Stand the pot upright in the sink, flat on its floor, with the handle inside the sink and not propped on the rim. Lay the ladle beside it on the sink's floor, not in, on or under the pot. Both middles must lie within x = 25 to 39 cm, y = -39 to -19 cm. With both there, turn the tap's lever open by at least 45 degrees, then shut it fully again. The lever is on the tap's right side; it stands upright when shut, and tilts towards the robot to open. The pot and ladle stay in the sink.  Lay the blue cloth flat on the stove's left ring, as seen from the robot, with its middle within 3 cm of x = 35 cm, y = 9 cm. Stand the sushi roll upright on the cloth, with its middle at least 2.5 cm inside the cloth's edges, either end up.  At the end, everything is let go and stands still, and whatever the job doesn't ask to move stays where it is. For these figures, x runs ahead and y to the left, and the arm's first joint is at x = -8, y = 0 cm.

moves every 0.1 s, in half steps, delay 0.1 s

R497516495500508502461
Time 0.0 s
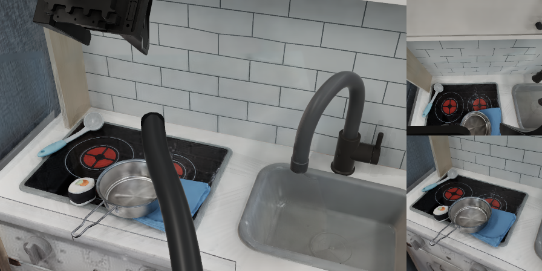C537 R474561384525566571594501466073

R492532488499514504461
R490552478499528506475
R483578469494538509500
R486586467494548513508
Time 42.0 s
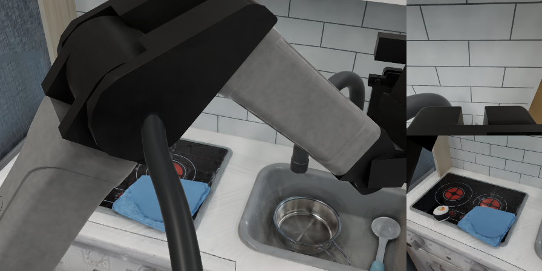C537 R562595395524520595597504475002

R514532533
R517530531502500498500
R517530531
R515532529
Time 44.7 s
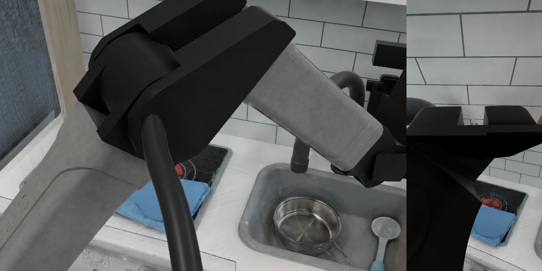C537 R564602401524525594597504475002

R479562449483486505500
R476564439486484508500
R476560433491480506500
R474560432495478507500
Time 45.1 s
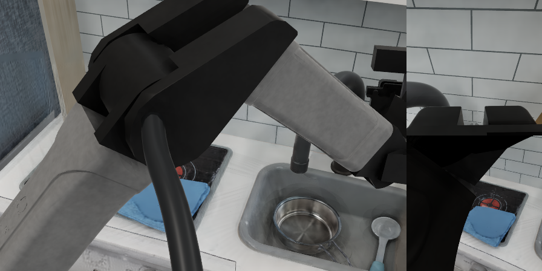C537 R562602397516527595599502483002

R475552435497480504500
R478542443500480500500
R474530455502482500500
R473530469500484500500
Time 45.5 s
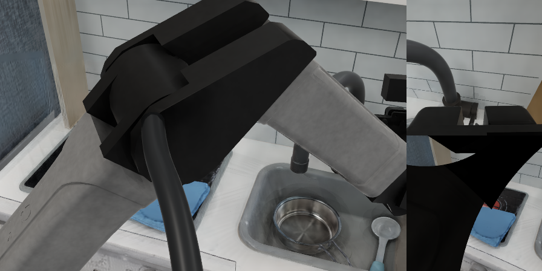C537 R562607387509529595599504490002

R471530481498488502500
R472530485496490501500
R477530494494494501500
R477528502493498503500
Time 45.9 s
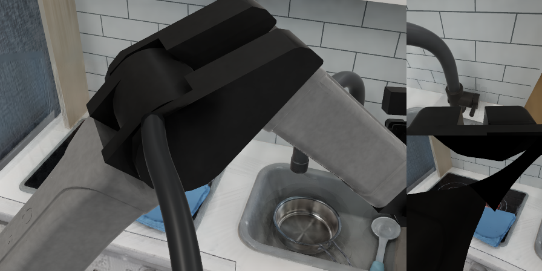C537 R561609385506530595600503493002

R483530505491502503500
R483528503493502503500
R481528503493500505500
R480526498495500505500
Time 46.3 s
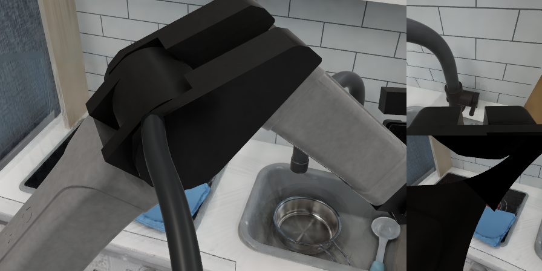C537 R561610385507532594600502492002

R482524497495500505500
R482524497497500506500
R480522496497498506500
R484518499
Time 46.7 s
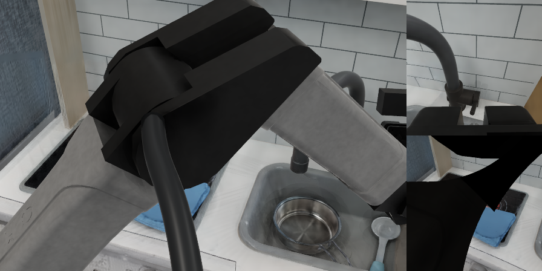C537 R560612385507533594600503491002

R490510500
R494506501
R496504499
hold
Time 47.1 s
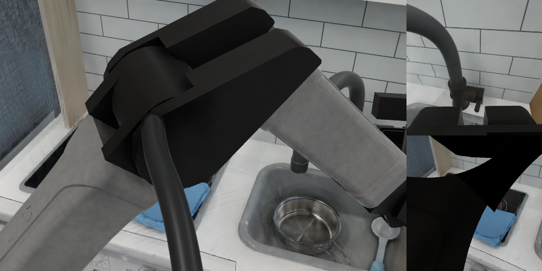C537 R559613385506534594600504492002

hold
hold
R503498509500504500500
R507496516500508500500
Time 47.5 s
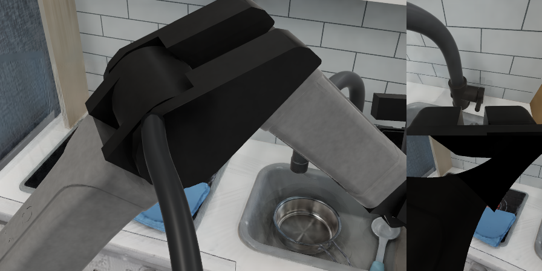C537 R559613385506534594600504492002

R508484522506506501500
R508474522510504502500
R507468518513504504500
R507464518515504507500
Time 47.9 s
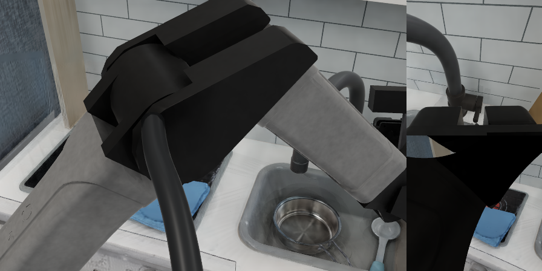C537 R560610389509530595600500490002

R506462523515506507500
R505464529513506506500
R501476531507508507500
R501484527503510509500
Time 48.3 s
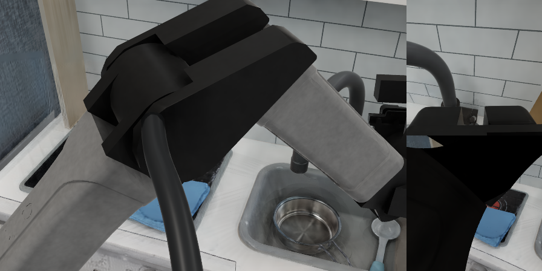C537 R562606392512525596599500488002

R501488527501510506500
R502486523501508504500
R504486521501510504500
R504488523502510502500
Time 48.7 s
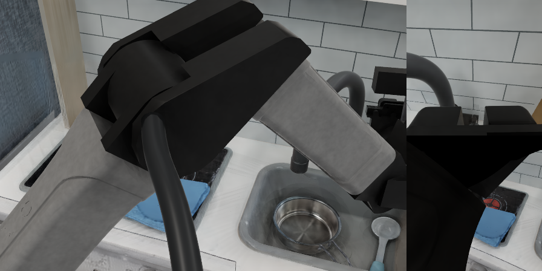C537 R562606394515526595599503484002

R504486525502510502500
R503488519502508502500
R502490513
R500488510
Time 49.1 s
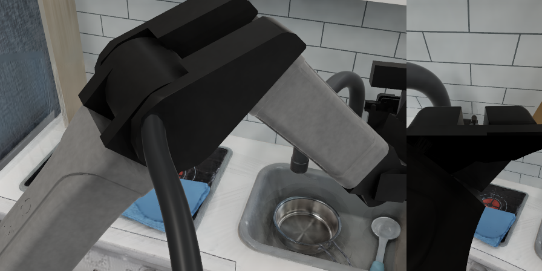C537 R563606396519526594598503479002

R500488510
R499488508
R499488508
R499488508
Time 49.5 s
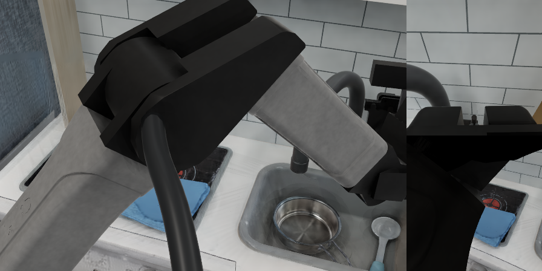C537 R563606396520527594598503479002

R499488508
R499488508
R499488508
R499490508
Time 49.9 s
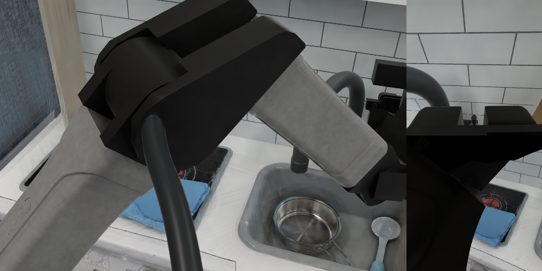C537 R563606396520527594597505478002

R501490506
R500474500509492496500
R501458494515486495500
R491446480518484493500
R484434465518484493500
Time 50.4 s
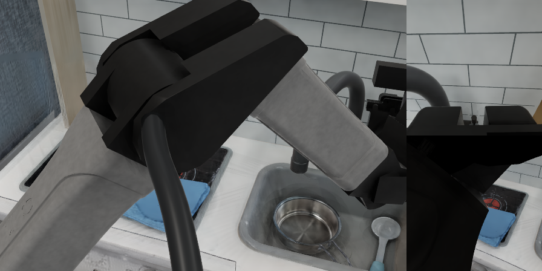C537 R563605396519524595598505479003

R459442448502492498500
R441446434487500504500
R452444437484504497500
R465444433480508486500
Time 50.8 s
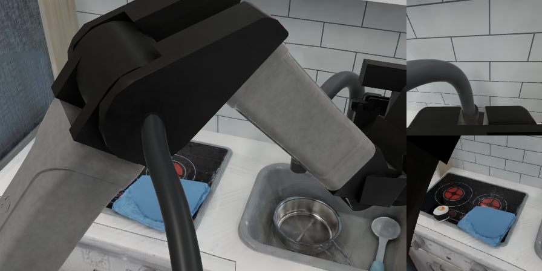C537 R553603392512526596598511485003

R467464425474512487500
R469478423473512489500
R474484418476512488500
R473486414476510488500
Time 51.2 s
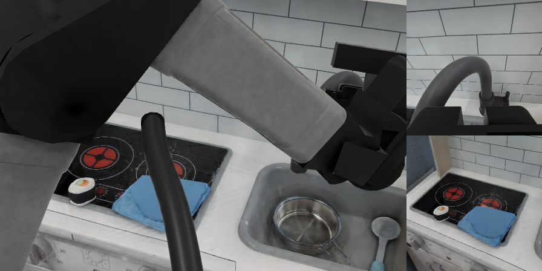C537 R542599384513539591598510481003

R468488409475510490500
R463488414477508490500
R455490423477508490500
R459492436479508490500
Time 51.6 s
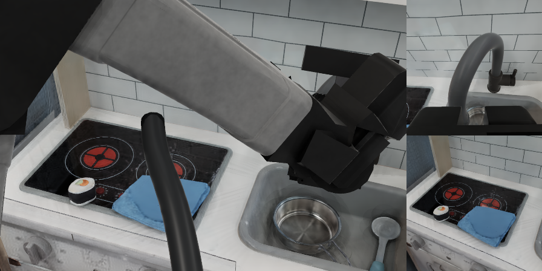C537 R532599374514550585597509479003

R452494451479508492500
R440498461479508494500
R426500470478508496500
R423502476478508498500
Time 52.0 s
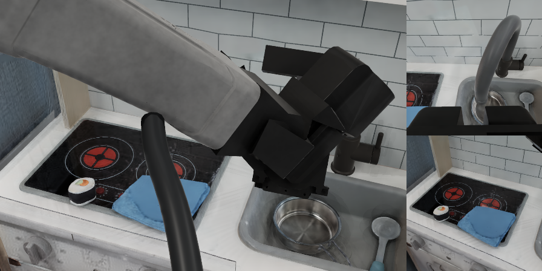C537 R523599370516557581597506477003

R425502478478512500500
R427506479477514502500
R426508481477516504500
R426508481477516504500
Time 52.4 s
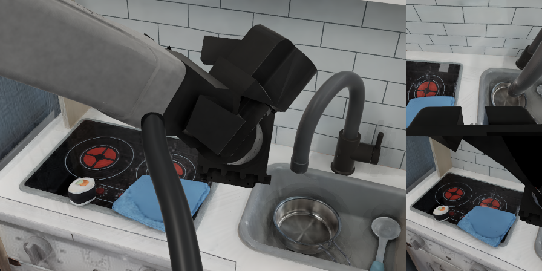C537 R507600371515566574597504477003

R426508481477518504500
R430510481477518504500
R440510483479520502500
R451512481481520503500
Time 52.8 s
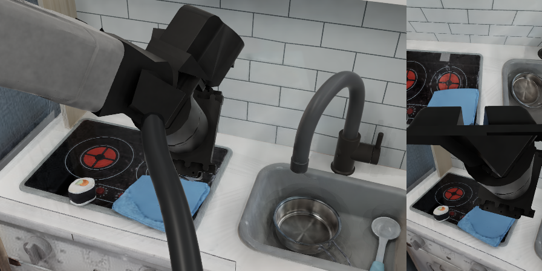C537 R492601373514574566597503476003

R461510479485518503500
R480506476487516502500
R487508479490516500500
R489510484492514501500
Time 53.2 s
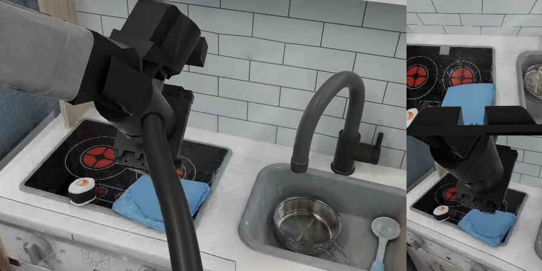C537 R486602374515577562596503473003

R488510486492510501500
R491510484494510501500
R493512484494510501500
R493514484494508501500
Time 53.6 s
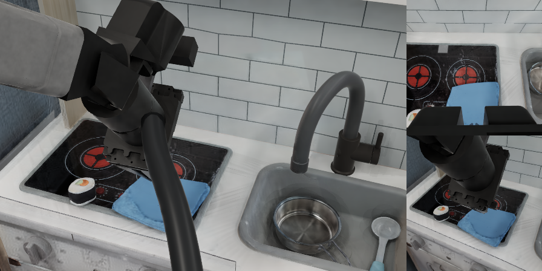C537 R483603374516579560596503471003

R492514486492508501500
R495514485492508501500
R501512484494508501500
R505512481494508501500
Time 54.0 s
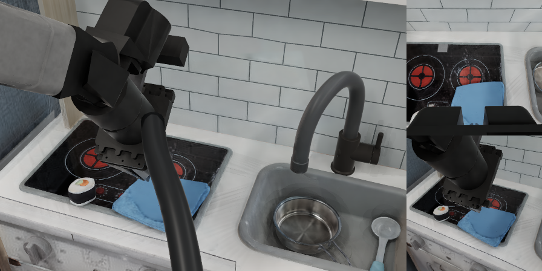C537 R481603375516579559595503470003

R507512481494506501500
R505512481494506501500
R505512481494506501500
R505512481494504501500
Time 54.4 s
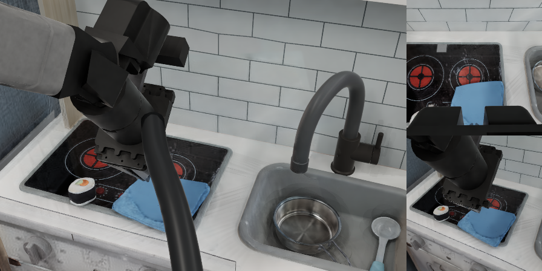C537 R481604375517579558595502469003

R505508485
R504504491
R503500494
R503500496
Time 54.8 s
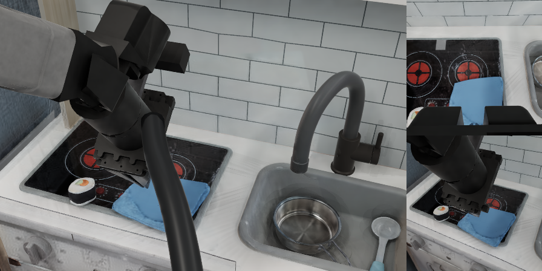C537 R481605373517581556595502468003

hold
hold
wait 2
R506518513502500500540
R512536524502500498540
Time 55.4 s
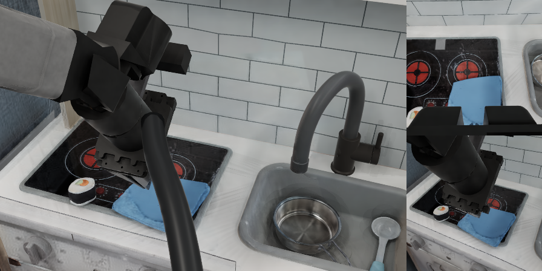C537 R481605373518581556595502468010

R514558535500500500529
R512572533498500502507
R510574532
R507572528
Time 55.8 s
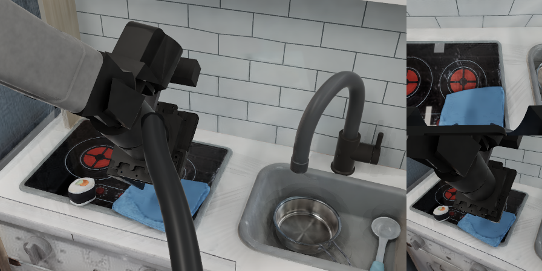C537 R485615380519579558595501467045

R501546514
R495528503495500503500
R488524512491500506500
R482520531491500506500
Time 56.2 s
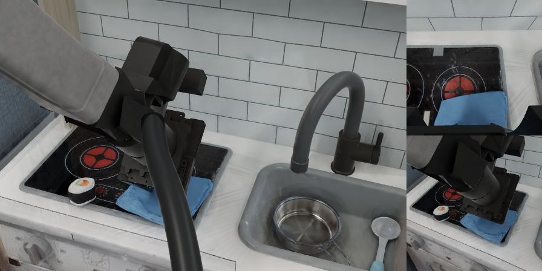C537 R486618383520578560594501467045

R470518556491500504500
R457520570493500505500
R443520571493500505500
R435520568495502507500
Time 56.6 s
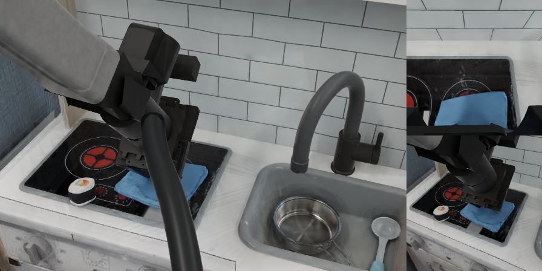C537 R483617394520578559595500469045

R428522562495504507500
R424522560495504507500
R424522551493504505500
R429522542493504505500
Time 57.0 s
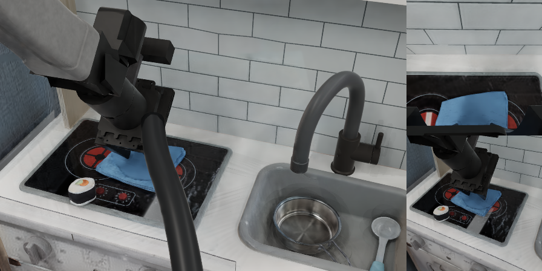C537 R473617404519578559595500468045

R439522532493504505500
R458522521495502505500
R460522517495502505500
R461522515495500505500
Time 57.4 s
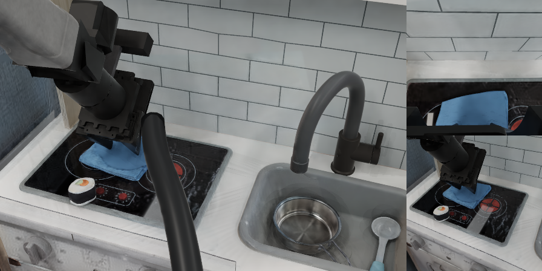C537 R467617408521579558594500467045

R456522519495498505500
R458522517495498507500
R461522513495498507500
R461522513495498507500
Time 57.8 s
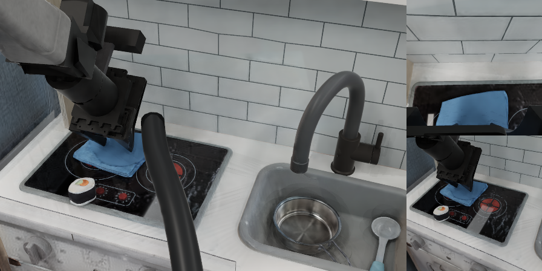C537 R464617410521578558594500466045

R461522513495498505500
R459522513495496505500
R466522510495496505500
R470522507493496507500
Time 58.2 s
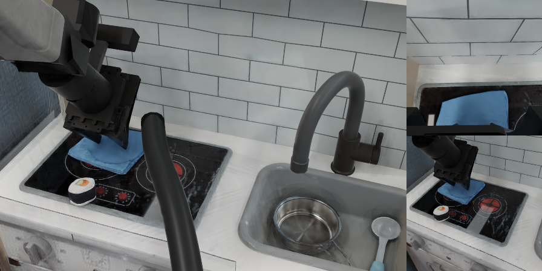C537 R462617411522578558594500466045

R475522506493496507500
R475522506495496507500
R475522506495496505500
R475522504495496505500
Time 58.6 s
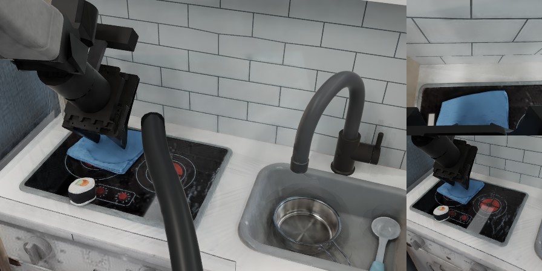C537 R462617412522579558594500466045

R480522500495496505500
R482522499495498505500
R482522499495498505500
R483498505501496504500
R484476511508496503500
R475458490508500503500
R469438468508506503500
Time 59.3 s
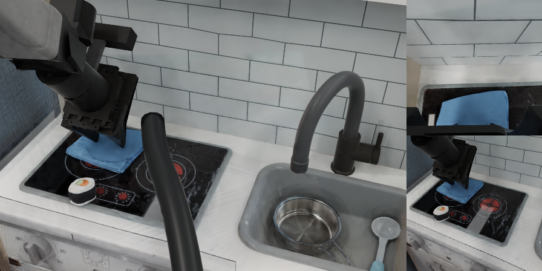C537 R461617412522579558594500465045

R465432445506516501500
R472430440511528498500
R481438448511534496500
R486446441509540496500
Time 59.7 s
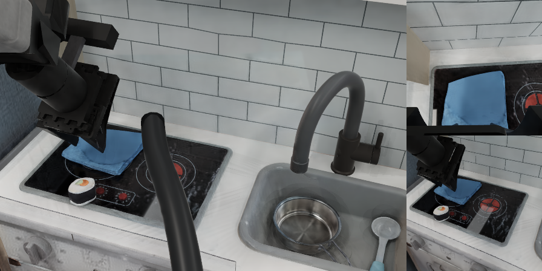C537 R455612402524581554592499460045

R487452437507546495500
R489454445509542496500
R491454458513540496500
R496458465515536497500
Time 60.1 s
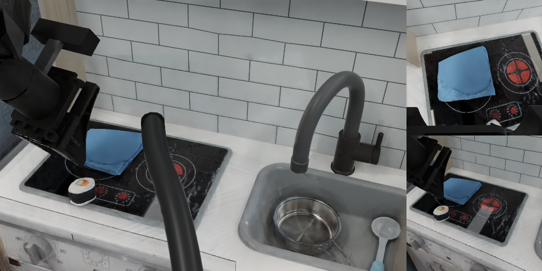C537 R451608390535582545583494445045

R496462467513532498500
R495466473513528498500
R495468481514524499500
R495472493514516499500
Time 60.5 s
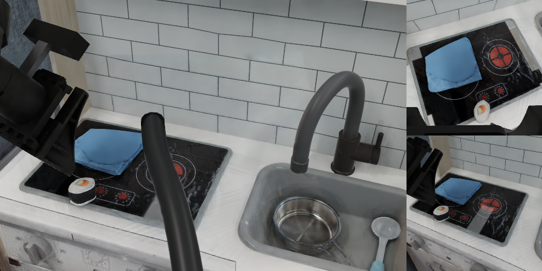C537 R450605383543582538575492434045

R499478494512514500500
R501484492510514500500
R502486488510514500500
R502486488510512500500
